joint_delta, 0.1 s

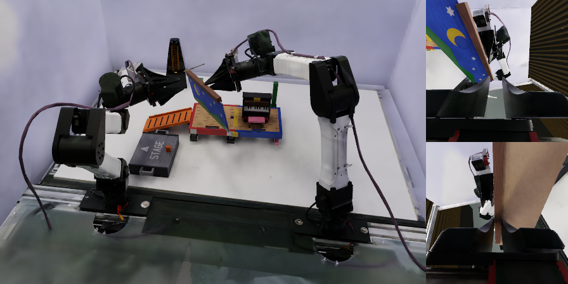R joints 33 107 88 -16 -67 62, 270 70 268, -24 95 -22, -2 -23 -97, 16. L joints 6 53 16 59 59 -109, 228 163 286, 56 -81 18, -10 15 98, 30. Camera -714 -79 863, 77 11 -63, 14 -99 0

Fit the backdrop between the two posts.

R507491522511475493484 L459522506470450517501
